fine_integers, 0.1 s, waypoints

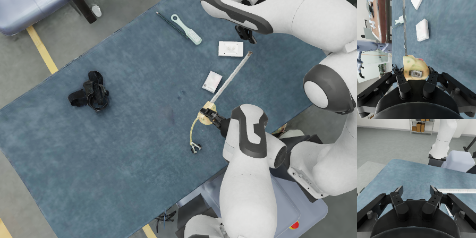R 488 -325 190, -70 -21 -68, -30 95 1, 76. L 354 -14 117, 68 22 -70, -66 -23 -71, 61. Camera 302 137 1212, 10 -5 -99, -57 -82 -1
48827,-32472,18983,3636,-23010,1428,7641,35396,-1370,11725,-19743,14233,-6098,6066

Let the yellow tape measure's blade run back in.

44780,-29200,23599,3619,-23293,1439,8480,33656,-2838,10152,-21965,15095,-4500,2066
